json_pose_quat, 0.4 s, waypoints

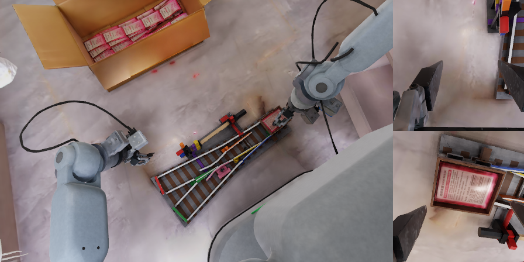R 244 -215 130, 6 8 -99, -33 94 6, 92. L 392 234 172, 5 -48 -87, -100 -6 -2, 60. Camera 151 199 1089, 21 -14 -97, -55 -84 0
{"right": {"position": [0.244, -0.215, 0.130], "rotation": [0.037, -0.168, 0.984, 0.037], "gripper": 0.092}, "left": {"position": [0.392, 0.234, 0.172], "rotation": [0.164, 0.702, -0.667, 0.189], "gripper": 0.060}}

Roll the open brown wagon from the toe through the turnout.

{"right": {"position": [0.242, -0.216, 0.130], "rotation": [0.046, -0.208, 0.976, 0.050]}, "left": {"position": [0.416, 0.260, 0.178], "rotation": [0.163, 0.704, -0.664, 0.189]}}
